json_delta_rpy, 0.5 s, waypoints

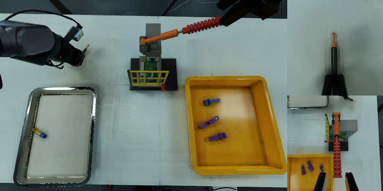R 399 -153 355, -1 41 -91, 100 1 0, 31. L 475 291 25, 27 -14 -95, -44 -90 0, 9. Camera 139 14 612, 29 0 -96, 1 -100 1

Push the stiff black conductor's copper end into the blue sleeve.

{"right": {"position": {"x": -0.1, "y": 0.2, "z": -0.1}, "rotation": {"roll": 0.0, "pitch": 0.0, "yaw": 0.1}, "grip": 0.67}, "left": {"position": {"x": 1.6, "y": -2.5, "z": -9.0}, "rotation": {"roll": 0.2, "pitch": -0.1, "yaw": 0.1}, "grip": 0.00}}
